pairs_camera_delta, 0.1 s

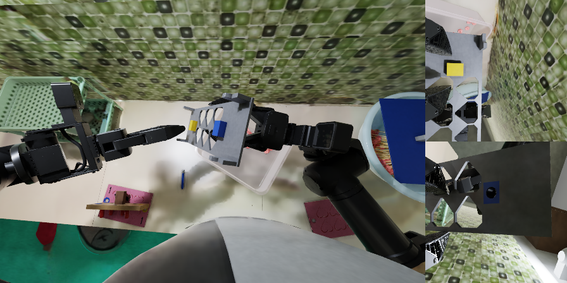R -6 -51 341, -97 -20 -13, 20 -98 -4, 50. L -83 -32 393, 90 -26 36, 40 13 -91, 41. Camera 607, -6 -26 -96

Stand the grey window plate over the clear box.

R: position x=+0 y=+0 z=+0 grip=-42 | L: position x=-6 y=+2 z=-1 rotation rx=+0.0 ry=-0.3 rz=+0.0 grip=+1
